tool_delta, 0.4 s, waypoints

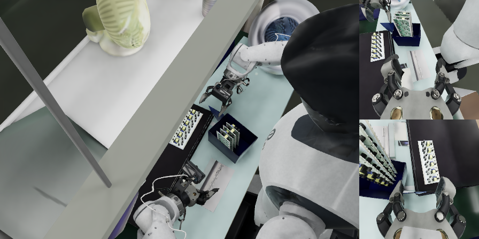R 120 1063 622, -53 62 -58, -80 -14 59, 86. L 88 1005 314, 67 39 63, 70 -6 -71, 88. Camera 1187, 0 88 48, 100 0 0

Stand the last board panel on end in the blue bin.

R505549542516476492501 L500500500500500500501
